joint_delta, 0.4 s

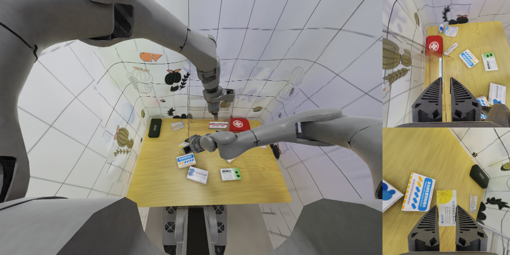R joints 9 -38 -110 -130 -6 -63 20, 398 50 81, 38 35 -86, 76 41 51, 57. L joints -60 4 124 -86 -84 40 -20, 509 -131 242, 12 -27 -95, -99 4 -14, 26. Base. Head 0 53. Camera 53 25 745, 60 1 -80, 1 -100 0

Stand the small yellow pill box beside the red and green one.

R456453464442434459400497 L479520537475599417400501 B500500500 E500500
